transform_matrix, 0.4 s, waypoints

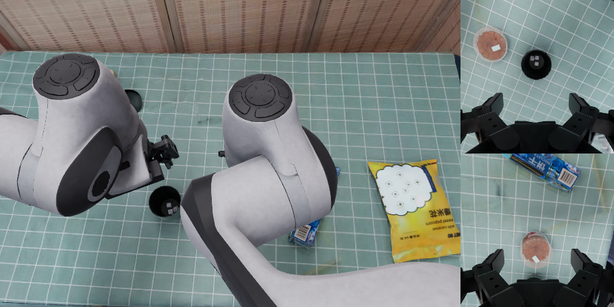R 335 -46 203, 0 0 -100, -100 -6 0, 85. L 355 160 219, 1 0 -100, -37 93 0, 85. Camera 141 -27 850, 37 3 -93, 2 -100 -3
right matrix: 0.064 -0.998 -0.003 0.335 -0.998 -0.064 0.003 -0.046 -0.003 0.003 -1.000 0.203; gripper: 0.085
left matrix: -0.931 -0.366 0.006 0.355 -0.366 0.931 0.000 0.160 -0.005 -0.002 -1.000 0.219; gripper: 0.085

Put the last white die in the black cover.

done
